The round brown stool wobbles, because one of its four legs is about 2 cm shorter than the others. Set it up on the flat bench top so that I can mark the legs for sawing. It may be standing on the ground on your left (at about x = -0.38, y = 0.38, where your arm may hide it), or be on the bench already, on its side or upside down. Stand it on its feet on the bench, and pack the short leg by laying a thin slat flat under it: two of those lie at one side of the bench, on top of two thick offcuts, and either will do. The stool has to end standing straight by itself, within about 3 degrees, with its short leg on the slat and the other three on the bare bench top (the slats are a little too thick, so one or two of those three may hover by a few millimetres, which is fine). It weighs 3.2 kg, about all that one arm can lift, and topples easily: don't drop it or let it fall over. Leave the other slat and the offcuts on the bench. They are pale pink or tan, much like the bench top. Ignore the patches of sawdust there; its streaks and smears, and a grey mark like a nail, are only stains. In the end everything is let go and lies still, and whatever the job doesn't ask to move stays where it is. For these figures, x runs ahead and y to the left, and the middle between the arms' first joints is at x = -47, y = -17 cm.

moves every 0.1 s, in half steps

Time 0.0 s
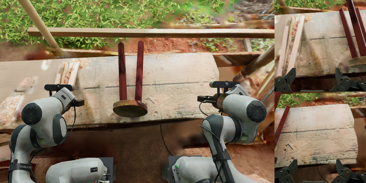C566 R595710330499587550600501499089e584664178 L415713325500589546600501499089e437663176

R486498502500490500500 L487512510500500500477
R474496503500480500500 L474522519498500500477
R440496507500456500500 L444548541498500500480
R413494510498438502500 L418570558496500500490
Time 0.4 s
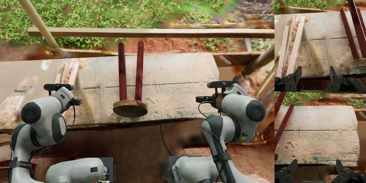C566 R591710330495587550599500510089e589664178 L412716327500588547600500500066e436660180

R375500513498418504500 L390594578492500501500
R349504514497408506500 L374612590490500501500
R327518515495402507500 L363620599488500503500
R317530516495400505500 L356620606486500504500
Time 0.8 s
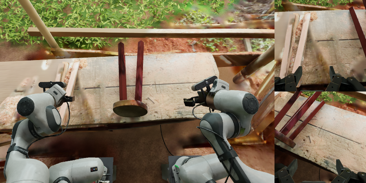C566 R569712331473587542585502552089e606661186 L395732337501589546600499501066e430646198

R313542516496402502500 L356618612484500504500
R313550520498406502500 L359616618486500504500
R313558522498414502500 L359618622486500504500
R316564524498418502500 L357620622488500503500
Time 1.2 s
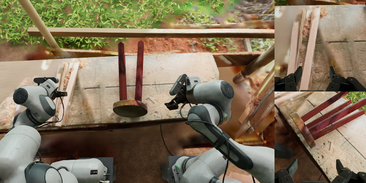C566 R541720331456587523551504586089e617652207 L377749350502591541600497502066e421636229

R318570526498424502500 L353620622489502505500
R320574528500426502500 L351618622489502507500
R332574530500434500500 L357610618489502509500
R343572531502442500500 L370606612489504507500
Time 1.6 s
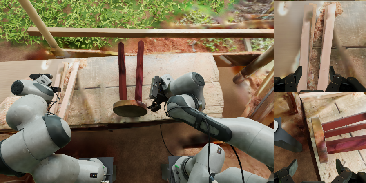C566 R514732330449586503516506598089e613641233 L358765364500593537600499504066e419640264

R377558533504456500500 L397586595491504505500
R405544533504466500500 L419566578494504503500
R443522529504480500500 L450538554
R471506526504490502500 L474516537
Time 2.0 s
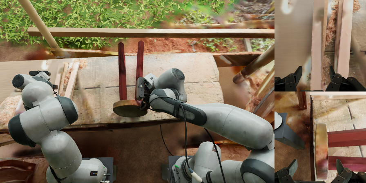C566 R501740332452587495500506600089e600637248 L346776373497595532600502504066e419649283

R486494520504496503500 L489500525503504496500
R493490513503498506500 L498492520503504496500
R495488509501498506500 L502490516503504496500
R493490507 L504492514503502496500
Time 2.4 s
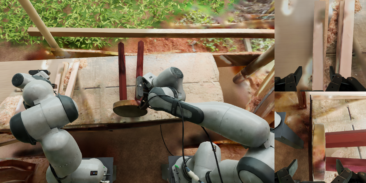C566 R500740334452587495499505600089e598637249 L345776374497594533600502503066e418651285

R492492503 L501494510
R494494501 L501496506
R498498498
hold
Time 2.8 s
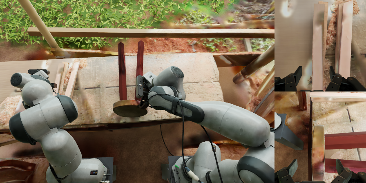C566 R500739335450586495498505600089e598637249 L345775375499594534600500503066e418651285

hold
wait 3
R492514497 L500518500
R483528496 L498534502
R469556496500502500500 L496564502
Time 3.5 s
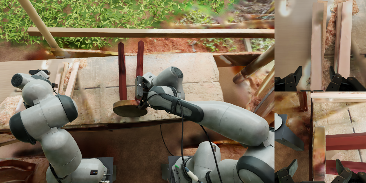C566 R498739334449586494498506600089e597637250 L346778375500594534600499502066e417652286

R460582499 L493586505
R456596501 L489590505
R458600503505502495500 L487586506
R469582508505502495500 L485566506
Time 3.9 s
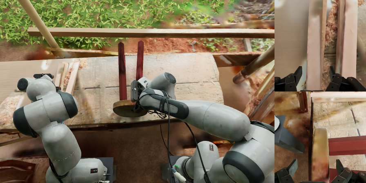C566 R491751332447585493498507600089e587636254 L347790375501594534600498502066e415657292

R477566511505502495500 L485548508
R490540513505502495500 L485526506
R496520517506502497500 L487510506
R498506516 L489500505
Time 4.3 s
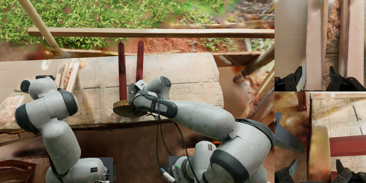C566 R489757332449586494499506600089e579636256 L346796376501594533600498502066e413660295

R499502512 L488496503
R501502510 L490496503
R501502508 L494498501
R501504506
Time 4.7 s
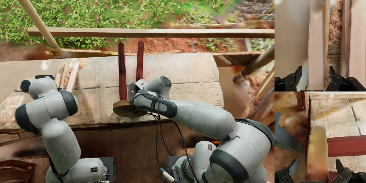C566 R489757333449586495499505600089e579636256 L345795376499594534600500503066e413660295

R500504504
R500504502
hold
hold
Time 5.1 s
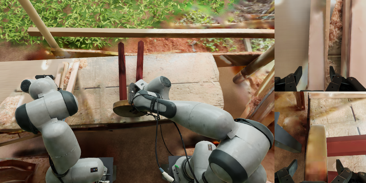C566 R489757334449586496499504600089e578636256 L345795376499594534600500503066e413660295

hold
hold
hold
R500498500500500500460 L502500498500502500460
R500498500500500500460 L502500498500502500460
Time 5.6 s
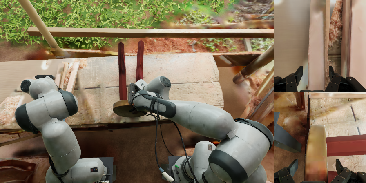C566 R489757334449586496499504600087e578636256 L345795376499594534600500502063e413660295

R500498500500500500460 L500500498500500498460
R500498500500500500460 L500500498500500498460
R500498500500500500460 L502500498500500498460
R500500498498500500460 L500500498500500498463
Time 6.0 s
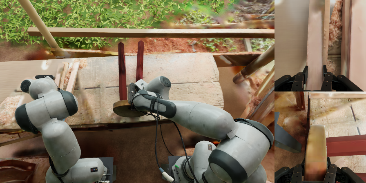C566 R489757334449586496499504600048e578636256 L345795376499594534600500502037e413660295

R500500498498500500460 L500500498500500498463
R500500496498498500460 L500500498500500498463
R500500496498498500460
R500500496498498500460
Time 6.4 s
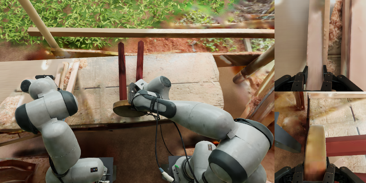C566 R489757334449586497500504600043e578636256 L345795376499594534600500502037e413660295

R500500496
hold
hold
hold
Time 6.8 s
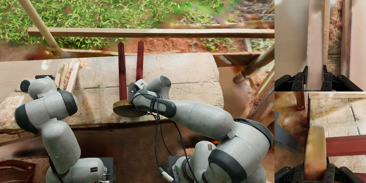C566 R489757334449586496499504600043e578636256 L345795376500594534600500502037e413660295

hold
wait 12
R498490498
R494480501498500500490
R492470501496500502490
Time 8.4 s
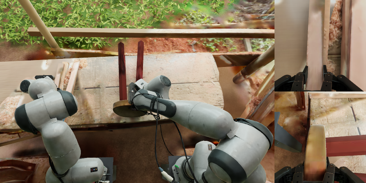C566 R489757334449586495499504600043e578636256 L345795376500594534600500502037e413660295

R490460501
R486450502
R484440502497502504490
R482430504497504506490
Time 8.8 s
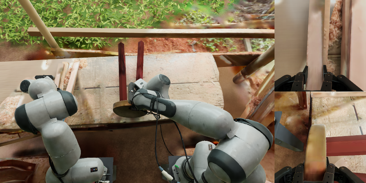C566 R489757333451587493498507600042e578636256 L345795376500594534600500502037e413660295

R481420506497504508490
R479402507495504513490
R479384509496502515490
R485370508492500515490
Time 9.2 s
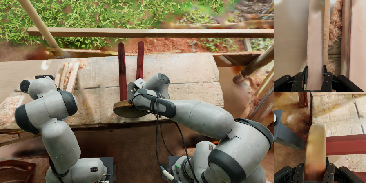C566 R490756333453588491497508600042e578636256 L345795376500594534600500502037e413660295

R493356507490498517490
R499356494490498517490
R500500500500500500490
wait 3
R496486502
R491472505
R487458508500500502490
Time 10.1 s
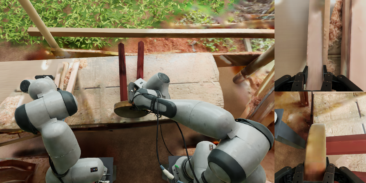C566 R491757332454588490496509600042e578636256 L345795376500594534600500502037e413660295

R483444510
R480430515
R476416517499502506490
R476410519497502508490
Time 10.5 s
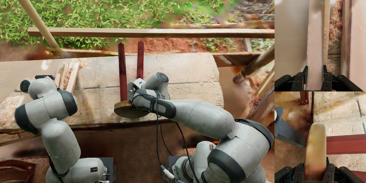C566 R491757332456589490495509600042e578636256 L345795376500594534600500502037e413660295

R476406519497504508490
R476404519495504509490
R478402517495504511490
R478402515495504511490
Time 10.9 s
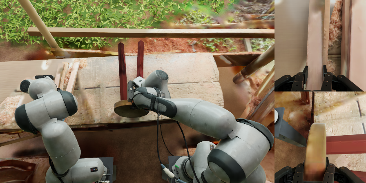C566 R491754333457589489495510599042e578636256 L345795376500594534600500502037e413660295

R479402511497504510490
R480400504497504510490
R484398498495502511490
R487394490495502513490
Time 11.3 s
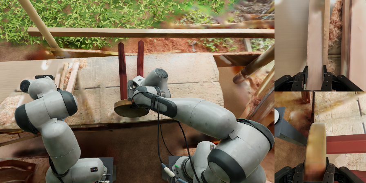C566 R491753333458590488495511599042e578636255 L345795376500594534600500502037e413660295

R490390481495502513490
R494390468496502515490
R497388460496502515490
R502388453496500515490
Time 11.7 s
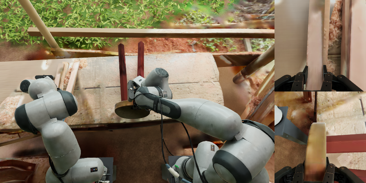C566 R493751330460590486494513599042e581636254 L345795376500594534600500502037e413660295

R506386449496500517490
R500500500500500500490
R500500500
R486484518
